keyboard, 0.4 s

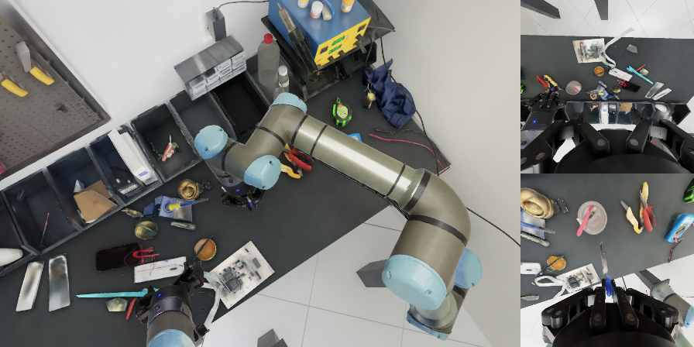R -25 1062 218, 28 92 -27, 93 -19 32, 13. L -204 873 14, -24 87 42, -84 2 -54, 87. Camera 1305, 0 96 28, 100 0 0

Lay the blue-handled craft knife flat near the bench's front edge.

R> d1 f58 s16 i9 q4 j2 x13
